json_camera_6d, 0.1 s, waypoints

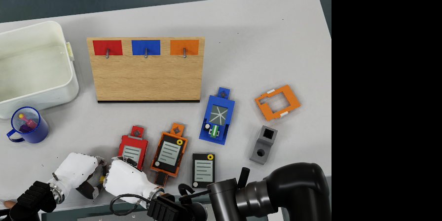R -106 177 1095, -18 31 93, -96 -25 -10, 10, tips -62 127 173, -71 160 191, -67 123 143, -86 121 132, -107 126 124. L -158 178 1116, 63 39 67, 21 -92 34, 16, tips 30 118 190, 33 171 200, 40 128 150, 61 130 141, 81 136 135. Camera 1117, 0 -35 -94
{"right": {"position": [-0.106, 0.177, 1.095], "rotation": [-0.200, 0.916, -0.347, -0.964, -0.248, -0.099], "gripper": 0.010, "thumb": [-0.062, 0.127, 0.173], "index": [-0.071, 0.160, 0.191], "middle": [-0.067, 0.123, 0.143], "ring": [-0.086, 0.121, 0.132], "little": [-0.107, 0.126, 0.124]}, "left": {"position": [-0.158, 0.178, 1.116], "rotation": [-0.745, 0.077, 0.662, 0.205, -0.918, 0.338], "gripper": 0.016, "thumb": [0.030, 0.118, 0.190], "index": [0.033, 0.171, 0.200], "middle": [0.040, 0.128, 0.150], "ring": [0.061, 0.130, 0.141], "little": [0.081, 0.136, 0.135]}}

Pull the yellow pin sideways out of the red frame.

{"right": {"position": [-0.106, 0.177, 1.095], "rotation": [-0.196, 0.919, -0.343, -0.966, -0.241, -0.094], "gripper": 0.000, "thumb": [-0.063, 0.126, 0.173], "index": [-0.071, 0.161, 0.191], "middle": [-0.067, 0.123, 0.143], "ring": [-0.086, 0.121, 0.132], "little": [-0.107, 0.126, 0.124]}, "left": {"position": [-0.178, 0.175, 1.117], "rotation": [-0.754, 0.075, 0.652, 0.205, -0.917, 0.343], "gripper": 0.000, "thumb": [0.030, 0.117, 0.191], "index": [0.033, 0.171, 0.200], "middle": [0.040, 0.128, 0.150], "ring": [0.061, 0.130, 0.141], "little": [0.081, 0.136, 0.135]}}
